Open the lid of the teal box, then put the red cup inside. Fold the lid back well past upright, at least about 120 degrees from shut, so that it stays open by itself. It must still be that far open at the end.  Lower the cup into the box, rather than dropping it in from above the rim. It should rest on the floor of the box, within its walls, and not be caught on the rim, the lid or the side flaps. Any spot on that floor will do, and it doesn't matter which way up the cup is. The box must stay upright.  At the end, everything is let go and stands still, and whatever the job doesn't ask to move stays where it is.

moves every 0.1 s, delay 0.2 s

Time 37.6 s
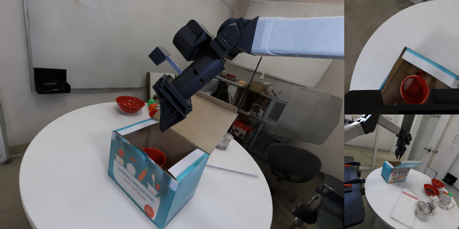C523 R505550342444583505511501599021

hold
hold
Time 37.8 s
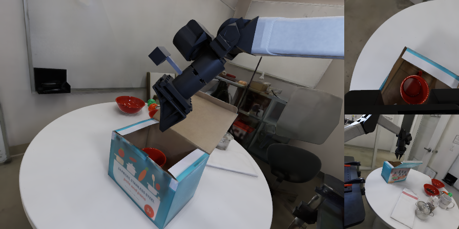C523 R505550342444583505511501599021

hold
hold
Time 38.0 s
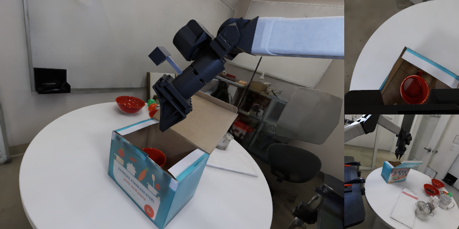C523 R505550342444583505511501599021

hold
hold
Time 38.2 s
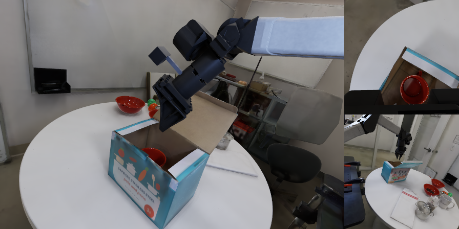C523 R505550342444583505511501599021

done
